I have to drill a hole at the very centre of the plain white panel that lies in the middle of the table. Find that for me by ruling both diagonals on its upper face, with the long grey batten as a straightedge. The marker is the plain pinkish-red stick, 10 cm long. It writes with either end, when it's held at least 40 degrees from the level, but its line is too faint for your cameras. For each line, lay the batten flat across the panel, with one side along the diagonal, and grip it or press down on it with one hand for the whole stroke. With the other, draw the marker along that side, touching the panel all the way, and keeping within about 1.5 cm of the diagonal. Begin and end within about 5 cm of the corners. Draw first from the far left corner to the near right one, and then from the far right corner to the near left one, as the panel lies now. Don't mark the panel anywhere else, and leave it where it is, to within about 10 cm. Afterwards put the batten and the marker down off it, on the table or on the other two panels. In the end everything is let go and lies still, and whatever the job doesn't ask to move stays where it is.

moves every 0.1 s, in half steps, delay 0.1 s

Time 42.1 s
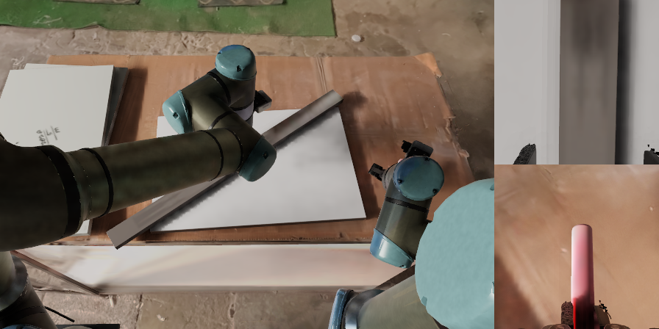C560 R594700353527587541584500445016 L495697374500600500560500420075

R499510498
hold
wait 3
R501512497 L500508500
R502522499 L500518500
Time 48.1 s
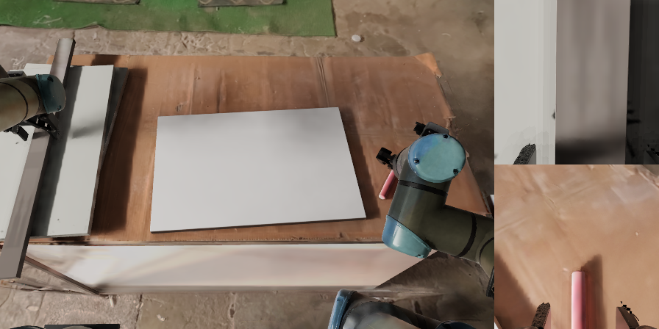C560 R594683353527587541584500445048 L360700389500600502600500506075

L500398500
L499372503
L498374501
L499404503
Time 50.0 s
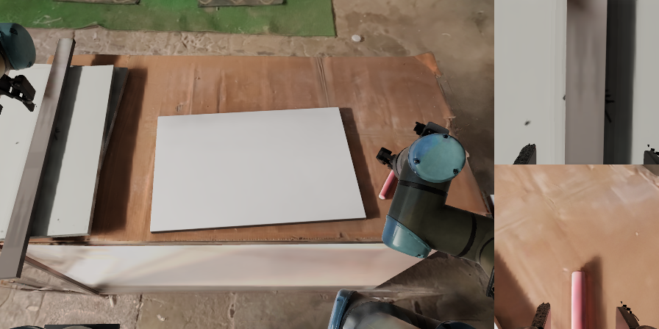C560 R594683353527587541584500445048 L360672389500600502600500506075

done
